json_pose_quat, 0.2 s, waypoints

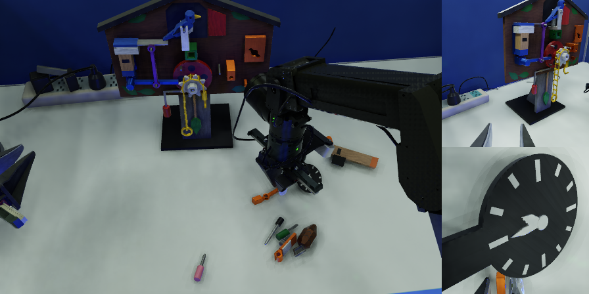R 404 -128 13, -2 -2 -100, -87 -49 3, 14. L 363 272 187, 79 -60 9, -60 -80 -1, 20. Camera -43 22 618, 68 -6 -73, -9 -100 0
{"right": {"position": [0.404, -0.128, 0.013], "rotation": [0.013, 0.864, -0.503, -0.005], "gripper": 0.014}, "left": {"position": [0.363, 0.272, 0.187], "rotation": [0.232, 0.640, -0.218, 0.700], "gripper": 0.020}}

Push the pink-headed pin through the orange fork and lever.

{"right": {"position": [0.404, -0.127, 0.032], "rotation": [0.011, 0.864, -0.503, -0.004], "gripper": 0.013}, "left": {"position": [0.363, 0.271, 0.187], "rotation": [0.231, 0.640, -0.216, 0.701], "gripper": 0.019}}
